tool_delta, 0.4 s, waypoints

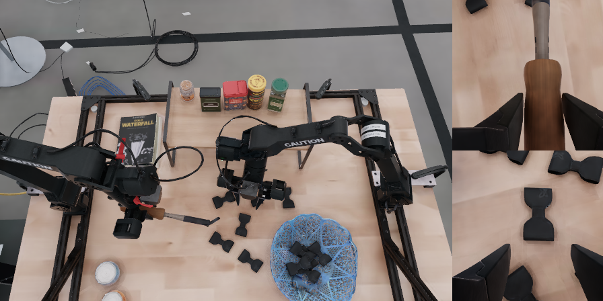R 58 978 288, -11 84 -52, -97 2 24, 47. L -196 877 238, 34 93 -15, -12 -11 -99, 30. Camera 1033, 0 91 42, 100 0 0

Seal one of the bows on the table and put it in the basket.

R498503548499500500501 L500500500500500500470
